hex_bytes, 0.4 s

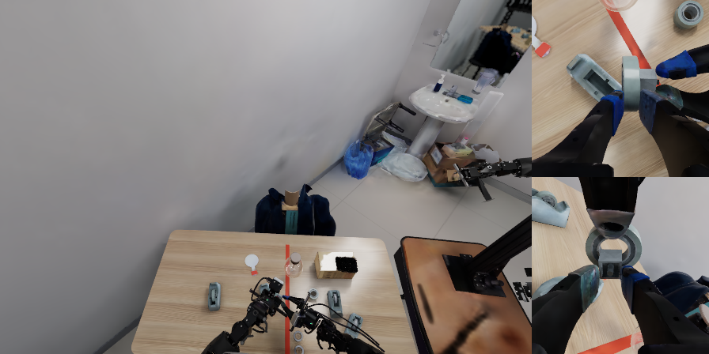R 62 1113 353, -81 3 58, 45 -60 66, 17. L 30 1090 356, 32 80 51, 84 2 -55, 12. Camera 1278, 0 73 69, 100 1 0

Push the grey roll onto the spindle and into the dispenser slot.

7E680577180482F807F85800800800800800800FFF
